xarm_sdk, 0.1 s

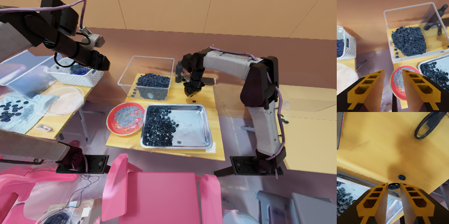R 386 -132 64, 5 2 -100, 44 -90 1, 23. L 357 297 272, 57 -16 -81, -28 -96 0, 35. Camera -81 4 558, 56 0 -83, 1 -100 0
right.set_servo_cartesian([385.7, -132.0, 64.0, 179.5, -3.1, 26.3])
right.set_gripper_position(205)
left.set_servo_cartesian([357.2, 297.4, 271.8, -179.8, -36.2, -16.5])
left.set_gripper_position(317)

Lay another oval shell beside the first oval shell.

right.set_servo_cartesian([398.4, -126.1, 36.4, 181.2, -4.5, 20.5])
right.set_gripper_position(158)
left.set_servo_cartesian([357.2, 297.2, 271.9, -179.8, -36.2, -16.5])
left.set_gripper_position(314)
